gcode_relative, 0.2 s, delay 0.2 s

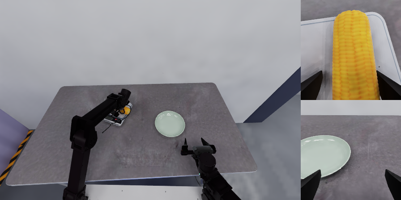R 258 -269 116, 96 0 -28, 0 -100 1, 88. L 526 184 59, 46 27 -85, 78 -59 24, 65. Camera -43 -23 809, 65 -1 -76, -2 -100 0

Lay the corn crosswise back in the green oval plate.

T1 G91 G1 X26.7 Y47.3 Z7.5 A-3.3 B2.7 C7.2 S87.8
T2 G91 G1 X-13.2 Y7.2 Z30.4 A0.0 B0.4 C0.0 S86.9
